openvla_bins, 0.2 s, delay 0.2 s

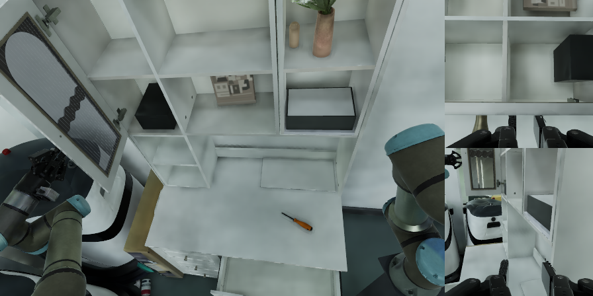R 651 24 844, -82 -6 57, 39 -78 48, 40. L -517 3 888, 31 -80 52, 18 59 79, 22. Camera 1388, -18 -58 -79

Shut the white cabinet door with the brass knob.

128 128 128 128 128 128 117 137 127 127 128 127 127 63
